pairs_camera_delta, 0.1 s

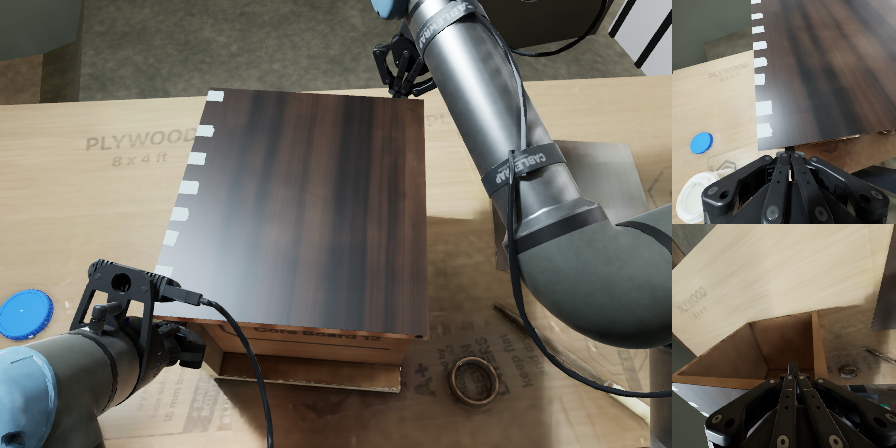R 96 -200 788, -30 71 64, 93 36 4, 0. L -202 134 599, 7 2 100, 97 24 -8, 1. Camera 902, 0 -51 -86

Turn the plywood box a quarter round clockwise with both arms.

R: position x=+1 y=+2 z=-2 rotation rx=-0.7 ry=+0.4 rz=+0.0 grip=-1 | L: position x=-2 y=-5 z=-1 rotation rx=-0.1 ry=+0.5 rz=+0.7 grip=-1
